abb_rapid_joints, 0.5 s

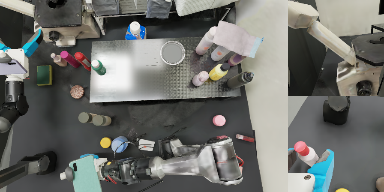R joints 98 62 -32 1 16 132, -40 78 84, -9 68 -73, 99 14 0, 65. L joints 1 88 -36 -2 -50 147, 538 275 207, 100 2 -1, 1 -99 -13, 157. Camera 120 -193 855, 15 0 -99, -10 -100 -1
T_ROB_R: MoveAbsJ [97.9,61.8,-31.7,1.0,15.6,131.7], vmax, fine, tool0;
T_ROB_R: g_MoveTo 64.9;
T_ROB_L: MoveAbsJ [0.9,88.3,-36.5,-2.3,-50.0,146.9], vmax, fine, tool0;
T_ROB_L: g_MoveTo 156.6;

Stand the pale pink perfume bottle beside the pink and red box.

T_ROB_R: MoveAbsJ [85.2,34.6,-33.8,4.4,44.4,129.4], vmax, fine, tool0;
